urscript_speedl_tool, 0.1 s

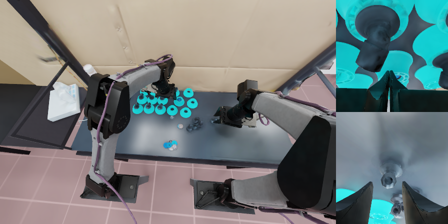R 233 546 240, -4 99 14, -20 13 -97, 34. L 18 550 373, 17 98 11, 23 -15 96, 0. Camera 587, -3 89 46, 100 3 0

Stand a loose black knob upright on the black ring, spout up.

speedl(in_tool([0.000, 0.000, 0.000, 0.04, 0.01, 0.01]), a=5) # right
rq_move(153) # right
speedl(in_tool([0.004, 0.003, 0.000, 0.00, 0.00, 0.00]), a=5) # left
rq_move(255) # left
